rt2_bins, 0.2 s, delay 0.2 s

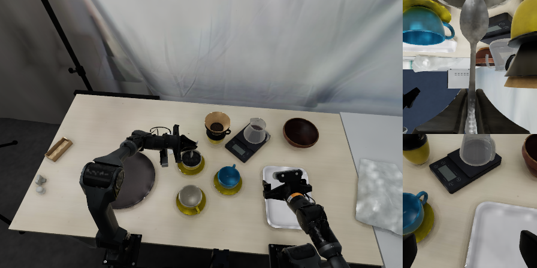R 234 -249 195, 72 17 -67, 23 -97 0, 99. L 371 76 174, 19 -87 -45, 98 19 3, 7. Camera -137 15 1023, 56 3 -83, 8 -100 2

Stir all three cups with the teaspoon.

0 128 128 128 128 128 128 0 133 135 127 135 123 125 255
